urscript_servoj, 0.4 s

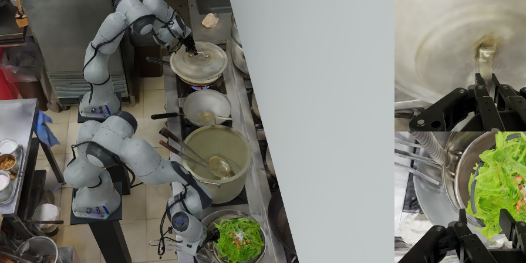R joints -44 16 10 -137 47 161 -5, 461 -590 227, 36 11 -93, 89 25 37, 45. L joints -3 30 38 -123 -84 144 111, 528 613 220, 49 -11 -87, 21 98 0, 11. Camera 321 -1318 1968, 7 61 -79, 99 -11 0
servoj([-0.7694, 0.2750, 0.1829, -2.3842, 0.8261, 2.8037, -0.0899]) # right
rq_move(126) # right
servoj([-0.0592, 0.5276, 0.6683, -2.1531, -1.4594, 2.5090, 1.9331]) # left
rq_move(223) # left

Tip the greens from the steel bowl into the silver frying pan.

servoj([-0.7680, 0.2784, 0.1825, -2.3832, 0.8277, 2.8056, -0.0936]) # right
rq_move(124) # right
servoj([-0.0615, 0.5250, 0.6671, -2.1523, -1.4578, 2.5120, 1.9300]) # left
rq_move(255) # left
